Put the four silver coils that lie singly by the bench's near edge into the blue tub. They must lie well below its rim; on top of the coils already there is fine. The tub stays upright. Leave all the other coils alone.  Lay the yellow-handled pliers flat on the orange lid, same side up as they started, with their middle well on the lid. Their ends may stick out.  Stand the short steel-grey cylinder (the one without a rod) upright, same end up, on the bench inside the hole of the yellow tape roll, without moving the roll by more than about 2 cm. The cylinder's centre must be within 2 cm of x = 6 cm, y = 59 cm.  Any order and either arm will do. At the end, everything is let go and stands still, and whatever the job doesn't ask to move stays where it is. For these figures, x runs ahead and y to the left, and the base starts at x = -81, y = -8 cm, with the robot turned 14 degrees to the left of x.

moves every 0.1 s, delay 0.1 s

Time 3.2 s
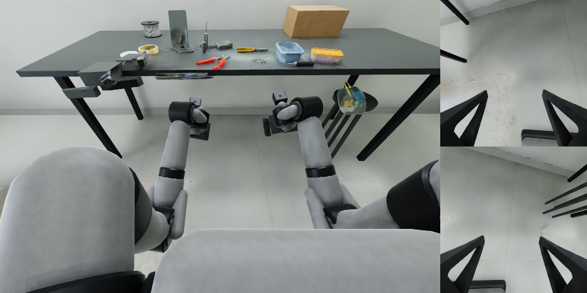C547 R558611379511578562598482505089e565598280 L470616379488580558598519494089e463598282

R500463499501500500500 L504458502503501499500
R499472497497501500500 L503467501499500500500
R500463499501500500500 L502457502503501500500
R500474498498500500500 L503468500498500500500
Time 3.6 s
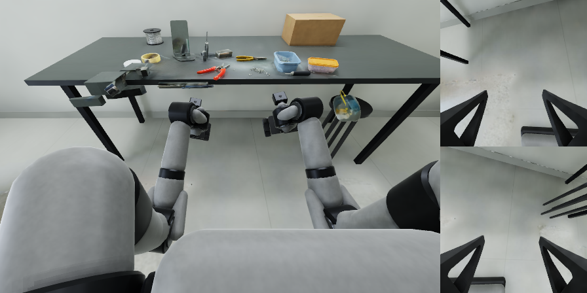C545 R553605385510577563598482508089e562593287 L466610384487580559598518496089e460593286

R499484497496501499500 L503477500
R500474498499501500500 L503468501500500499500
R499474498497501500500 L503468501500500500500
R500461500502500501500 L502456502503501500500
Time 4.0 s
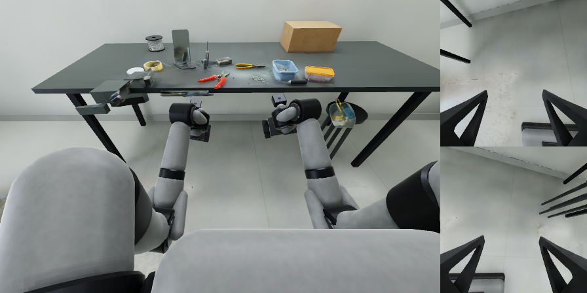C547 R555610380510578562598481508089e564596281 L468615378487581558598519496089e462597281

R500473497497501500500 L502468500499500500500
R499463499501499500500 L502457502503501499500
R501474498498501500500 L503468500498500500500
R501484497496502500500 L504478500
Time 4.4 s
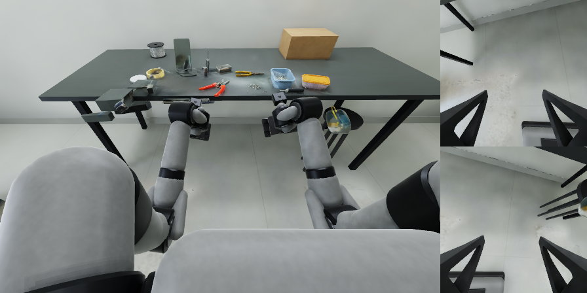C546 R554613380510577563598481507089e564601282 L468618380488580559598518495089e460601282

R500473493497493499500 L502468497498508501500
R500475492495494498500 L503468497498508501500
R506462491498489497500 L499453497500512502500
R501472493496493499500 L502466497497507501500
